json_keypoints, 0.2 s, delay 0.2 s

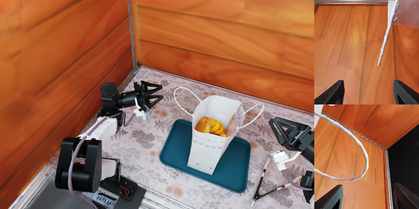R 260 -161 370, 37 91 19, -56 5 83, 53. L 288 225 308, 58 -81 9, 5 -8 -100, 51. Camera -215 24 849, 61 26 -75, 40 -92 1
{"right": {"points": [215.4, -270.4, 347.3, 280.0, -163.2, 340.0, 239.3, -159.2, 400.1]}, "left": {"points": [218.0, 321.9, 296.9, 289.2, 221.7, 272.7, 285.9, 227.7, 343.7]}}

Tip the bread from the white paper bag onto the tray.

{"right": {"points": [216.2, -270.5, 347.3, 282.4, -164.3, 339.7, 242.6, -160.1, 400.4]}, "left": {"points": [221.5, 321.2, 296.0, 286.9, 217.7, 269.5, 284.7, 222.9, 341.0]}}
